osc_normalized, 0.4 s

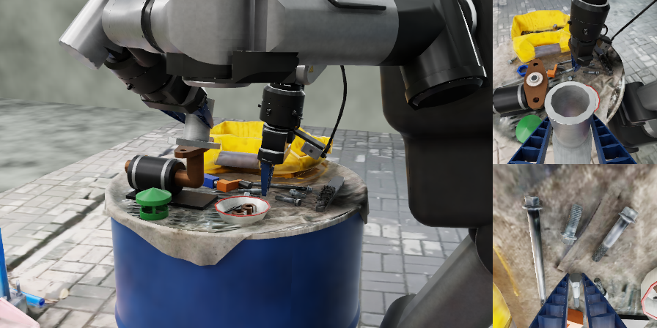R 365 -105 10, 14 3 -99, -21 98 0, 17. L 398 122 203, -7 -76 -64, -100 10 0, 47. Camera -121 973 430, 42 -86 -29, -90 -44 0

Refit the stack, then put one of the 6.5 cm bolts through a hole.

[0.023, -0.002, 0.211, 0.128, -0.005, -0.174, 1.00, 0.000, 0.000, 0.000, 0.000, 0.000, 0.000, 0.95]
